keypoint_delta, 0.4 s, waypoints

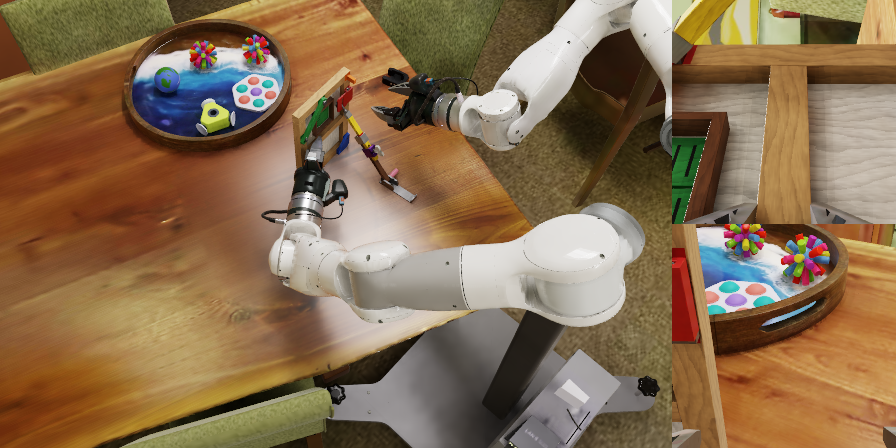R 104 1036 943, -71 41 57, 61 -2 79, 63. L -45 1095 864, 15 -4 99, -2 100 4, 18. Camera 1204, 0 86 51, 100 0 0

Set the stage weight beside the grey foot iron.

R545527653546584447542584461 L500500500500482499500518501
